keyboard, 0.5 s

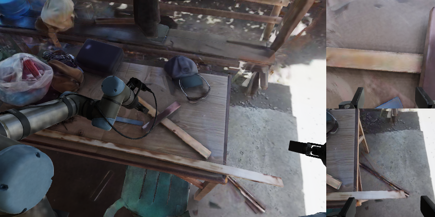R 412 573 210, 12 89 44, 97 -2 -23, 87. L -115 896 544, 24 93 28, 80 -3 -59, 70. Camera 992, 0 86 52, 100 0 0

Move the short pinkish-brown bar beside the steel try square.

L> d76 r6 s17 i7 e9 l4
